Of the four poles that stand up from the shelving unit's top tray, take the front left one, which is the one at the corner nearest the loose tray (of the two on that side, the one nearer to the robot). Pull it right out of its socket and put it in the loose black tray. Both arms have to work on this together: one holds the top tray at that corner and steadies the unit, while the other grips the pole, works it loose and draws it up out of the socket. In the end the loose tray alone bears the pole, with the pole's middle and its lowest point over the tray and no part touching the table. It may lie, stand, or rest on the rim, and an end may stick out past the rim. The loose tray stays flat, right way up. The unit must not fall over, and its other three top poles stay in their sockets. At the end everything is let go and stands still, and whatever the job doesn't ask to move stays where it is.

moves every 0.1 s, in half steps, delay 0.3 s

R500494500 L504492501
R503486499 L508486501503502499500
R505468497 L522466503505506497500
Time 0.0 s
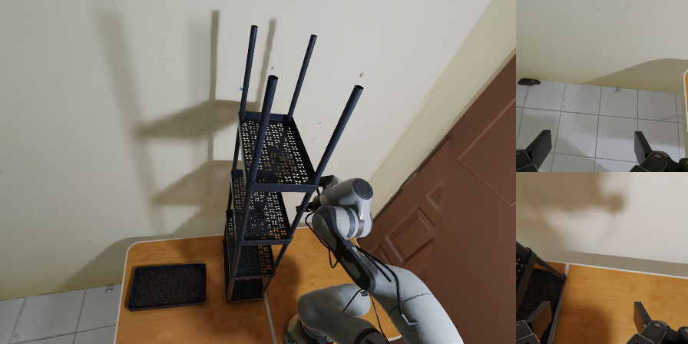C542 R586699414485588546595499532088e617653267 L333702326486589543595501530088e397654191

R508456496 L532454505508510496500
R509436492503498499500 L547432505511514493500
R510424489503496497500 L555422506513516494500
R512410483508492494500 L568408506517518493500
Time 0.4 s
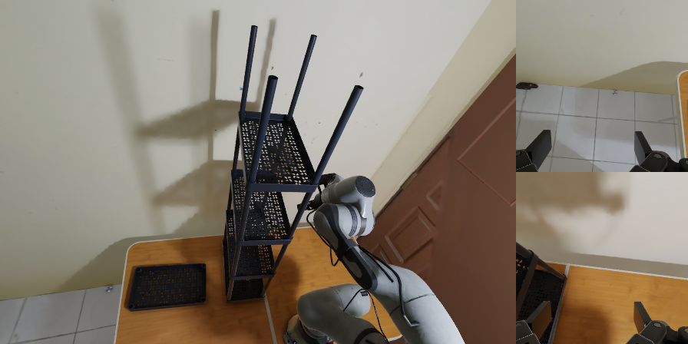C542 R587693414486587546595499532088e617654267 L336696327488588547596499527088e396656189

R513402481511490491500 L576404507518520491500
R513400475519486487500 L582402508518522491500
R511402472522484486500 L583402509517520493500
R510406465524482485500 L588406508517520493500
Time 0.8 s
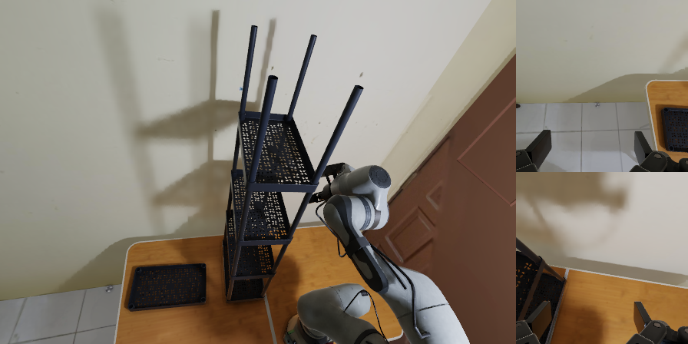C542 R589674412486585551593493537088e618656265 L350677329499581558599491513088e391660184

R510408463523480482500 L589408505515520492500
R506406458525480483500 L590408507518520491500
R503408453524482485500 L592410508518520491500
R501414448524482485500 L594414510518520491500
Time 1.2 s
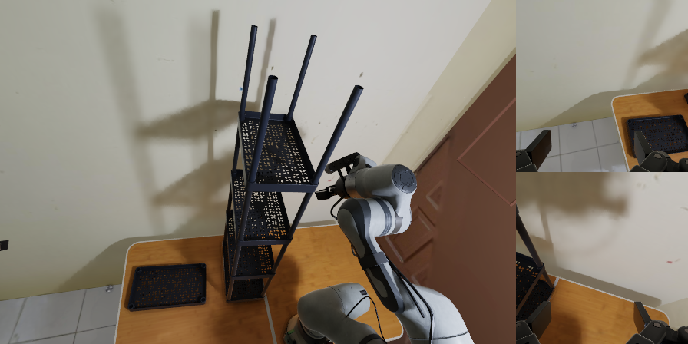C542 R592653405488576564585474546088e621663261 L369656331513572568599486496088e383662181

R498418442525480483500 L594414510517520493500
R494422437525480483500 L595414511517520493500
R492426430525480483500 L598416510517520493500
R487432426525480483500 L598418510518520491500
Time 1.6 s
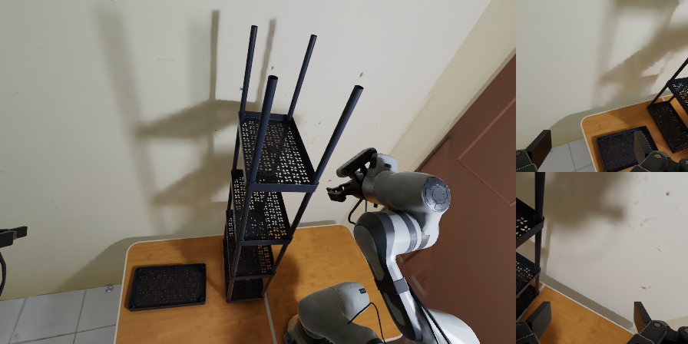C542 R592633394485563576573455551088e626671258 L389637332528561574596482478088e376660182

R484436423526482486500 L601418509518520491500
R476444420526482486500 L602420509518520491500
R473450417525480483500 L604422510517520493500
R465458416525480483500 L604424512519520494500
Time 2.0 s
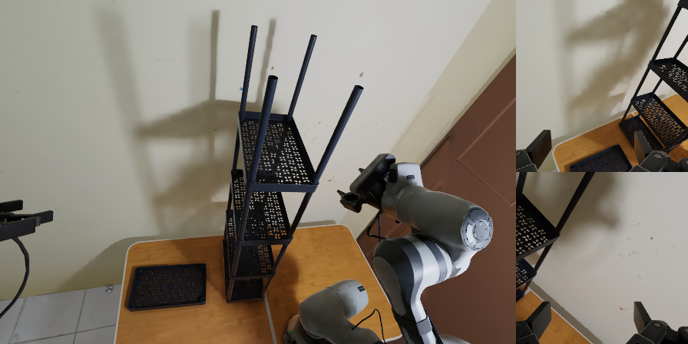C542 R589618378480549585559437551088e632680256 L410619334543549576590481461088e371655186

R459460414524480485500 L604424510520522492500
R448470415524480485500 L606426510518522491500
R443474418527480484500 L606428510517520493500
R434482425527480484500 L608426511519520494500
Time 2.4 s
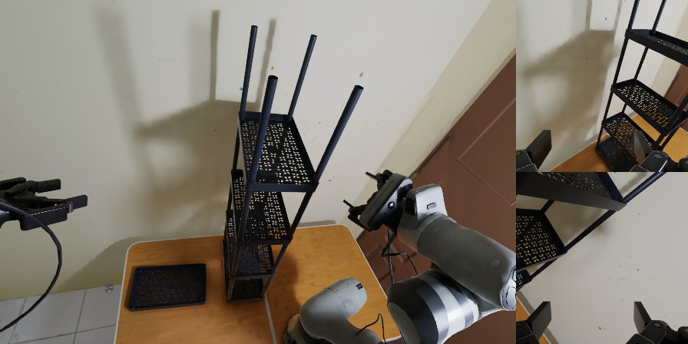C542 R581607360472535589543421544088e638688256 L432602335557536574582483445088e367648194

R426488431526480486500e541518522 L611428510520520492500
R415492444524480485500e543504529 L610432512518522491500
R408494452526480486500 L612434512518520491500
R403498469526480486500 L614436513518520491500
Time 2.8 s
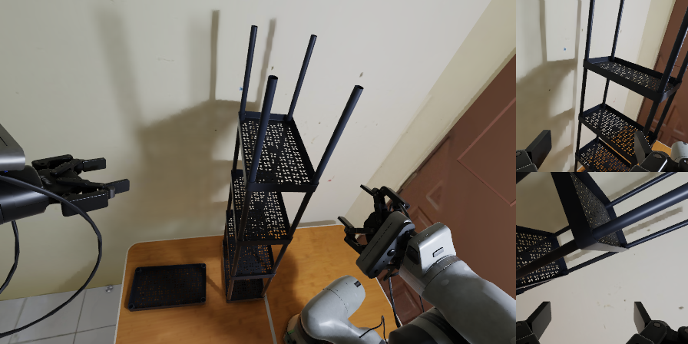C542 R568603343462521590526409532088e643694257 L456587336569523568572488431088e366640206

R398500483527482484500e523476525 L614438511520520492500
R405500500524482485500e527464532 L603446514517520493500
R413498507522480486500 L594452515515518492500
R437500512518484489500 L574464512512514496500
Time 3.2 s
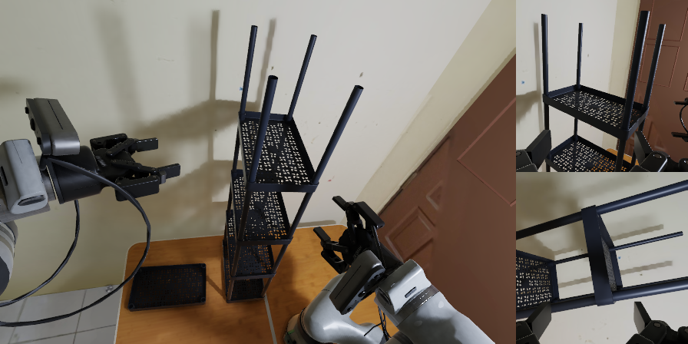C542 R547602335452509587511402516088e650692262 L480575338580510559560494420088e370632221

R449500512515490492500 L560472510510510495500
R468498508510494495500e508478515 L536482506506506496500
R479498506506496496500e512478521 L525488502503504497500
R491498501 L510496501
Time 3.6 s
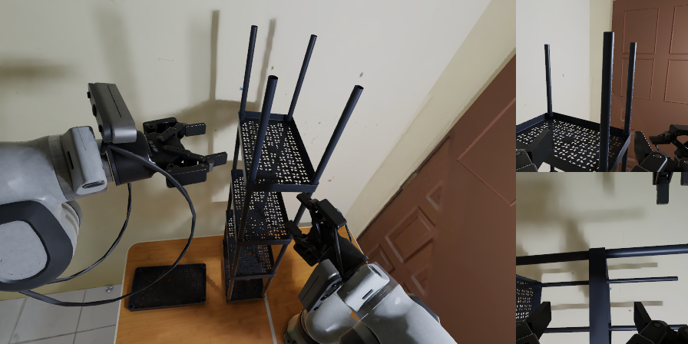C542 R533602337442502581501400503088e653686267 L497567341586502551551500414088e375628235

L502496501
hold
hold
hold
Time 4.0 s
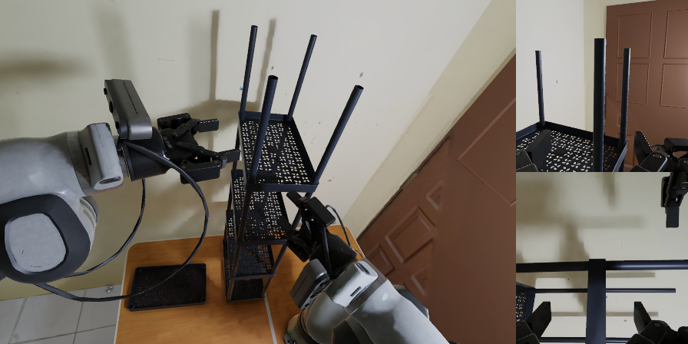C542 R530602337440501580499400501088e654684269 L500566341587500549549500413088e377628238

hold
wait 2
R493502508500500500491 L509500505500500500489
R489502515500500500491 L518500508500500500489
R475502532502500501483 L539502517500500500481
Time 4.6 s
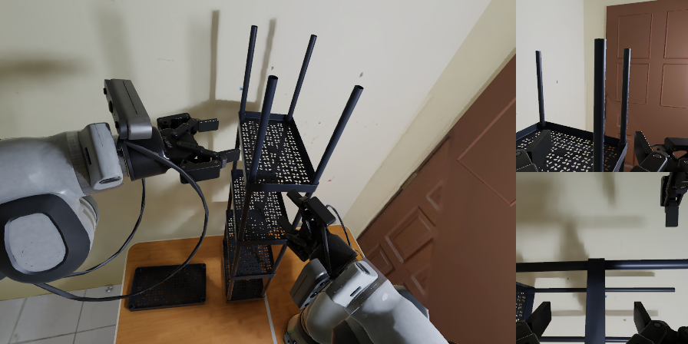C542 R530602337440501580499400501088e654683269 L500566341587500549549500413088e377628239

R469500542502500501491 L551500524500500500489
R465500547500500500484e482462504 L556498529500500500479
R466498545499500502492e481460506 L553496531501500498489
R475498532499498502484 L537496521501498498479
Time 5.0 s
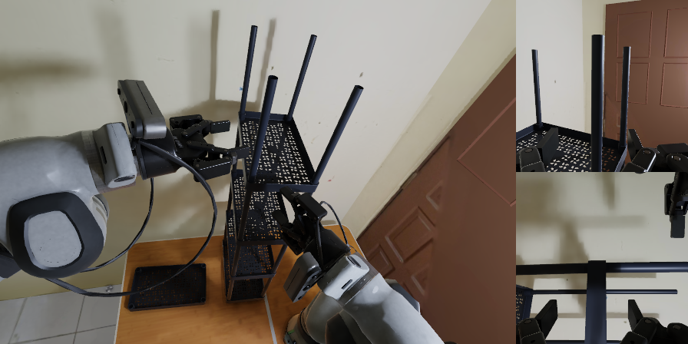C542 R526603343441501580499400500069e652680269 L506567344587501549549500413066e381628244

R484498522500498500491 L528498511500498500488
R497498509500500500460 L509498503500500500460
R499498502500500500460 L502498501500500500460
R500498500502500501460 L500500500500500500460
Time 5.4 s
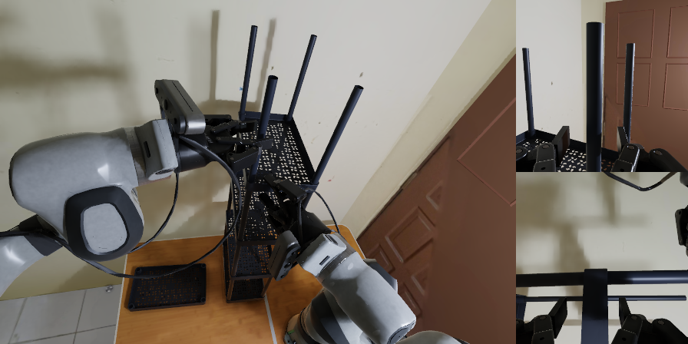C542 R520603350440501580500400501051e648674269 L515567349587500550550501413046e386628251

R500500500500500500461 L501500498500500500464
R501504503500500500471 L501500498500500500474
R501504503500500500472 L501500498500500500483
R501504503500500500472 L500500500500500500484
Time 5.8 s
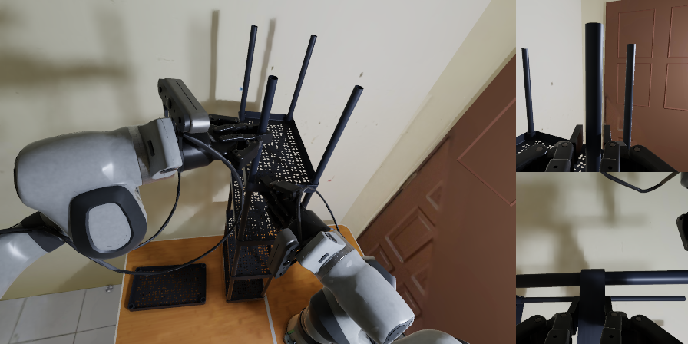C542 R520602351440500580500400500028e648673269 L515566349587500549549501413017e387628252

R501504503 L500500500500500500484
R501504503
R501504503
R501504503
R502504501
R502504501
R501504503
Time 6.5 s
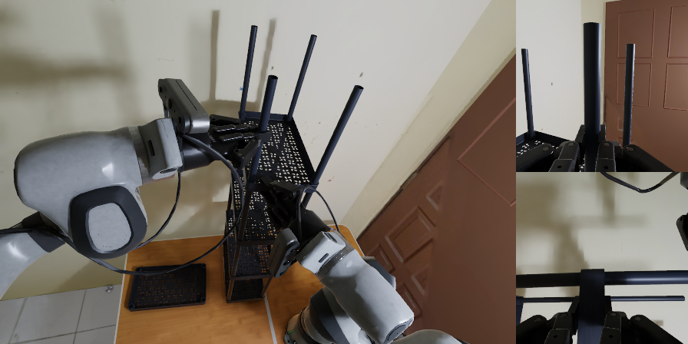C542 R520602351440500580501400500028e648674269 L515566349587500549549501413016e387628252

R501504503
R502504501
R502504501
R501504503
R501504503
R501504503
R502504501
R501504503
R501504503
R502504501
R501504503
R501514504 L500500500498488499490
R500524506 L499498502498474499490
R499526508 L501492498500492500490
R499530508 L499488497500520500490
R499530508495502496490 L501480496501534498490
R499530508495502496490 L499474496503532499490
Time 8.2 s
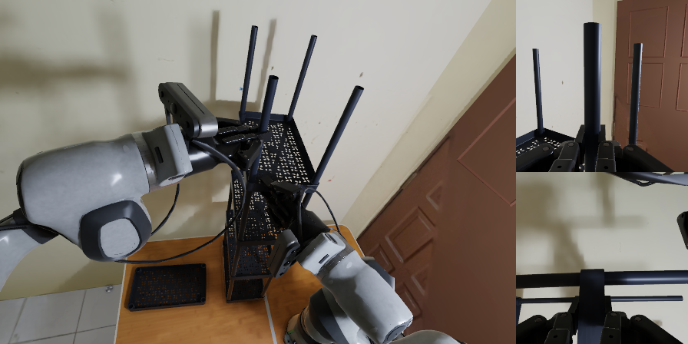C542 R520602351440498580502400498028e648674268 L515566349582501557557500418016e388628252

R497532509496502494490 L497466497503512499490
R495532509494502494490 L494458500501494496490
R496532507494502494490 L494450498502484494490
R494532504493500496490 L494454498502488494490
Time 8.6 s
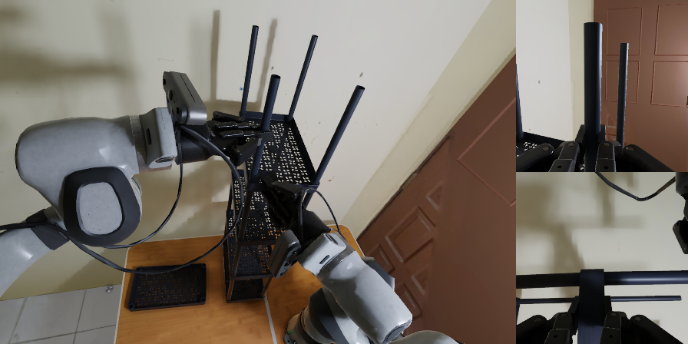C542 R520602351440497580502400498028e648675268 L516566349592504539539500408016e388628255

R496530505495500496490 L501488503500494500490
R496530505495500496490 L503492503
R498530506495500496490 L503486499500498500490
R498530506493502496490 L502482501
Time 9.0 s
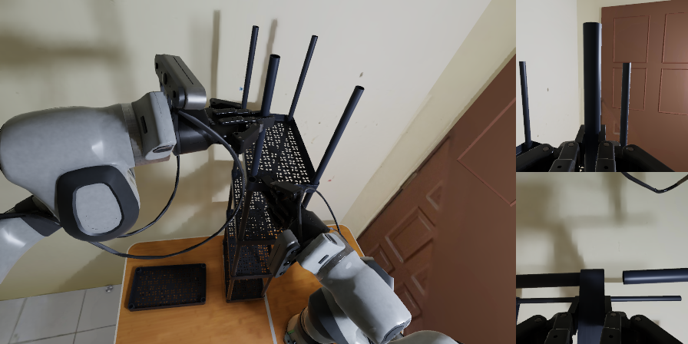C542 R520602351440497580502400498028e648675268 L515558349588501547547500412016e389629257

R498530506493502496490 L501486503
R498530506493502496490 L502486501500498500490
R498530506493500496490 L503486499
R498530506493500496490 L503492499
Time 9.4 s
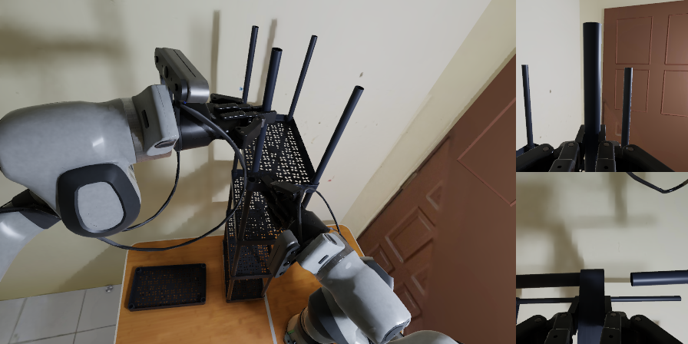C542 R520602351440497580502400498028e648675268 L515555349588500548548500412016e390629258

R498530506493500496490
R498530506495502496490
R498530506495502496490
R498530506495502496490e511500510
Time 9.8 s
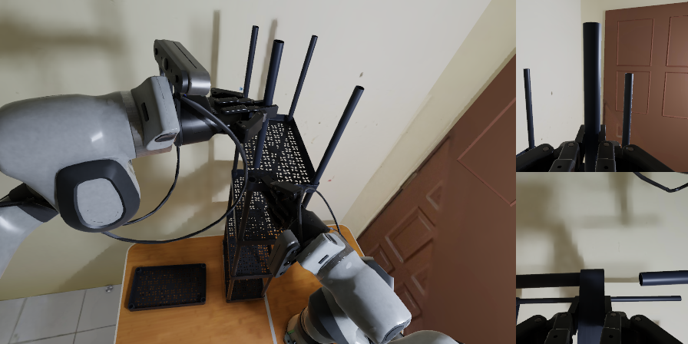C542 R520602351440497580502400498028e648675268 L515553349587500549549500413016e391630260

R498530506495502496490e511500510
R498530506493500496490
R497530508493500496490
R496530507493500496490
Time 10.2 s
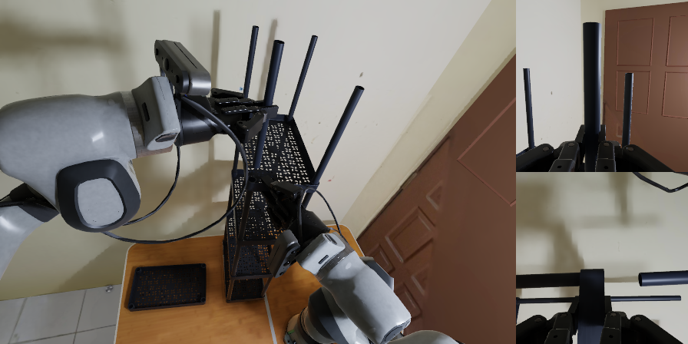C542 R520602351440497580502400498028e648675268 L515553349587500549549500413016e391630260

R496530507494502494490
R496530507494502494490
R496530507493502496490
R497530508495500496490
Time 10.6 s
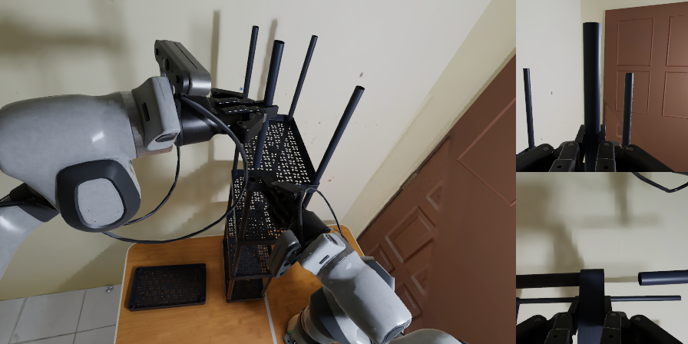C542 R520602351440497580502400498028e649674269 L515553349587500549549500413016e391630260

R497530508495500496490
R499516504495502496540 L492500497
R500502500493502496540 L485500495
R500504500493502496540 L461504489
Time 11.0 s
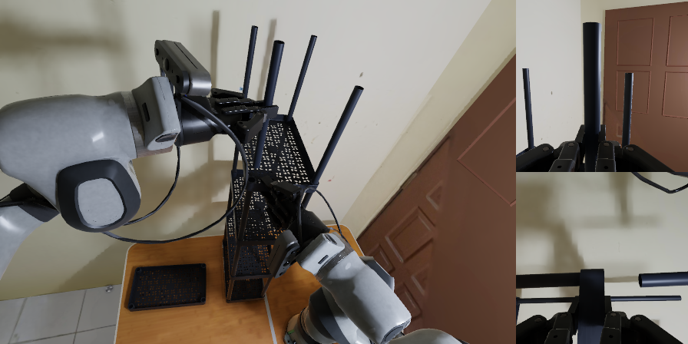C542 R520602351440497580502400498028e649674269 L515553349587500549549500413016e391629259

R497498497499498497540 L446510486
R497494495502498501540 L425524485
R499496496500498500533 L415536484
R502494494500500500523 L403560493498500506490
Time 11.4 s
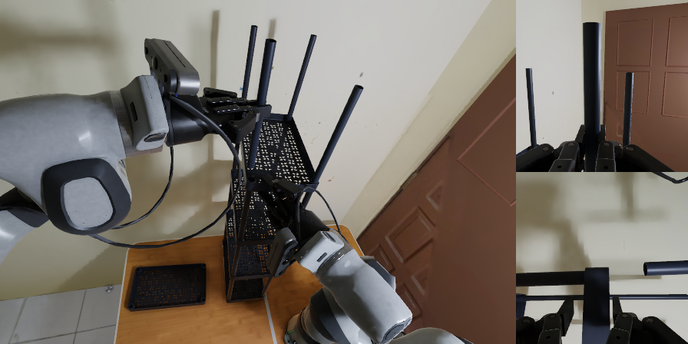C542 R520603351441501581500400501055e649673270 L509553348587500549549500413016e387629253

R502494494500500500513 L400578496497502508490
R510494482 L408598503496504513490
R518496470 L420606507495504515490
R528496455 L435614512491504520490
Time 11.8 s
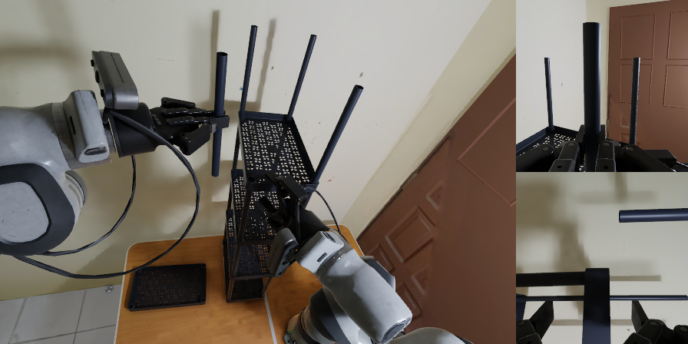C542 R520603351441501581500400501088e649674270 L490564346587504549549501413016e375628239

R532498450 L441614514492506523490
R534496448 L449620514491506527490
R534498448 L453620516490506528490
R531498451 L459622516490506528490
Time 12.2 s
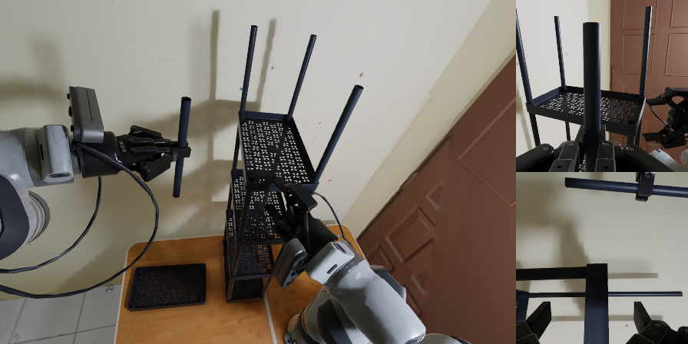C542 R525603344441500581500400501088e653678271 L475589349587520546546504411016e366630229

R527498456e525516519 L463620517489506528490
R517496470e520504522 L467622516490506528490
R509496480 L471622516490506528490
R503496492 L475624519490506528490
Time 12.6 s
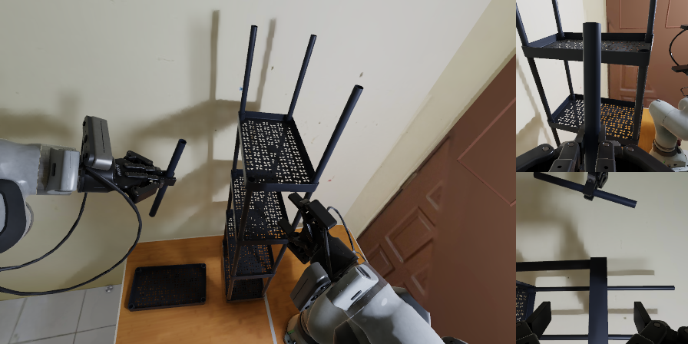C542 R532603335441500581500400500088e657684272 L467615353582542540541507409016e364630227

R499494496 L477626518490506528490
R499494496 L482624517490506528490
R497494495e509488518 L482624515490506528490
R499494496e512486521 L486624516490504528490
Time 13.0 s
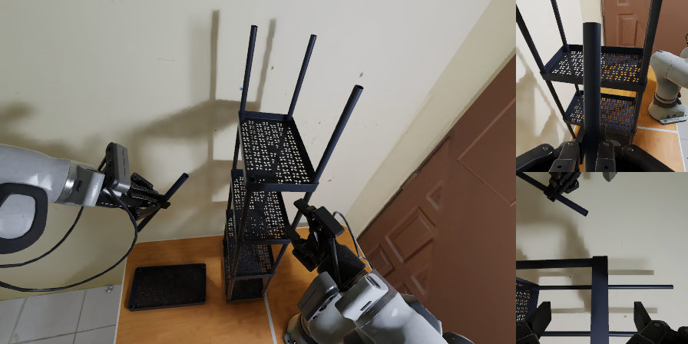C542 R533603333441501581500400501088e659684275 L461642357572562532535508407016e365630230

R498496493 L487624515490504528490
R500494494 L490626511490506528490
R499494496 L491626514490506528490
R499494497 L493624515490506528490
